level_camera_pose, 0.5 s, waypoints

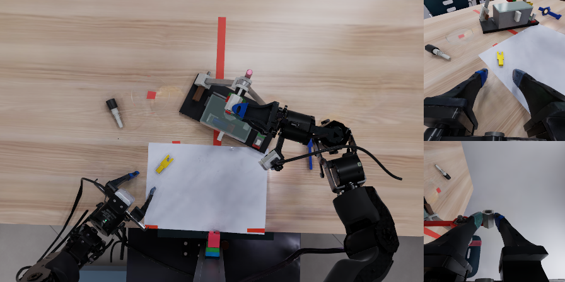R 47 956 128, -96 0 27, 0 -100 0, 22. L -160 1178 -16, 61 40 68, 74 2 -68, 49. Camera 1209, 0 100 7, 100 0 0
R512739282404500527500400500022 L460795246561540568574502432049

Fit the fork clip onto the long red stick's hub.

R512739282404500527500400500000 L461796247561540568574502433021
